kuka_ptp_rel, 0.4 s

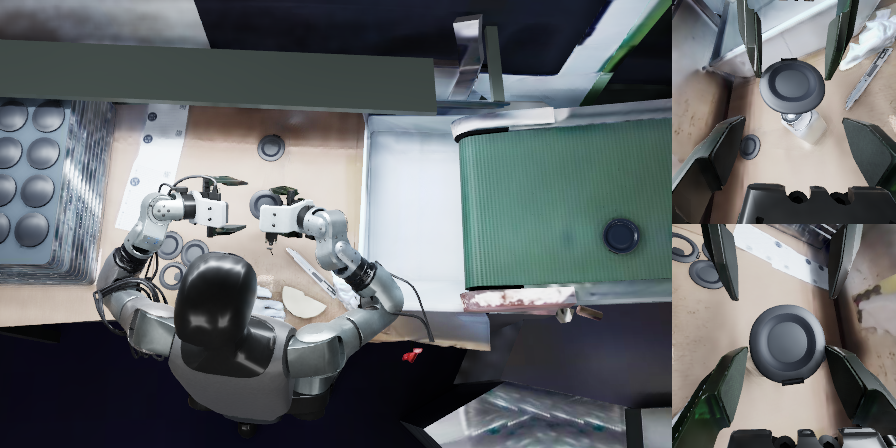R joints -54 -41 22 -33 -1 47 66, 283 -4 177, 29 73 -62, 89 3 45, 63. L joints -38 50 -5 -32 -10 36 -68, 277 57 178, 30 -79 -53, -90 -5 -44, 82. Camera -65 -182 1399, 26 4 -96, 14 -99 0

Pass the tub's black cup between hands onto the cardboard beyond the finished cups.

R: PTP_REL {A1 -1.08, A2 0.78, A3 1.43, A4 -0.11, A5 -0.58, A6 0.90, A7 -0.39}
R: GRIP(56.2)
L: PTP_REL {A1 -1.25, A2 -0.08, A3 -1.48, A4 -0.19, A5 0.34, A6 0.28, A7 -0.02}
